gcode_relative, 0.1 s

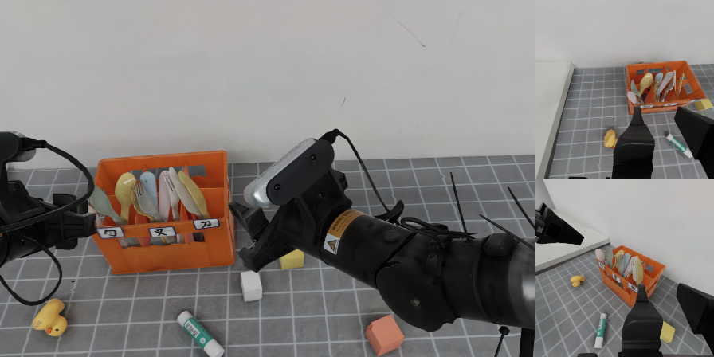R 346 60 221, 64 67 -37, 72 -69 0, 44. L 326 274 233, 73 -5 -68, -7 -100 0, 45. Camera 26 31 621, 66 2 -75, 0 -100 -3

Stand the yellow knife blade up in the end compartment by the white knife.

T1 G91 G1 X0.0 Y0.0 Z0.0 A0.0 B0.0 C0.0 S44.9
T2 G91 G1 X0.0 Y0.0 Z0.0 A0.0 B0.0 C0.0 S44.6
